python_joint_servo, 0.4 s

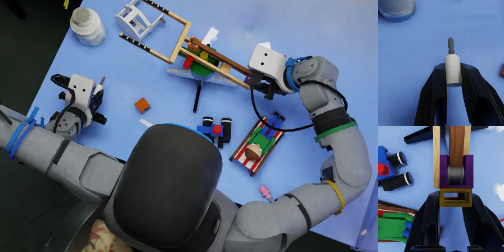R joints -72 -50 56 10 29 35 66, 312 -67 129, -1 52 -85, 100 -1 -2, 20. L joints 4 110 -74 -34 -77 -45 27, 181 267 72, 77 2 -64, 2 -100 0, 14. Camera -14 -32 1008, 20 8 -98, 36 -93 0
right.servo_j([-1.263, -0.871, 0.985, 0.170, 0.510, 0.610, 1.156])
right.gripper.move(0.020)
left.servo_j([0.063, 1.917, -1.291, -0.598, -1.348, -0.781, 0.471])
left.gripper.move(0.014)

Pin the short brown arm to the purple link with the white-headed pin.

right.gripper.move(0.000)
left.servo_j([0.235, 2.082, -1.616, -0.792, -0.717, -1.278, 0.894])
left.gripper.move(0.000)
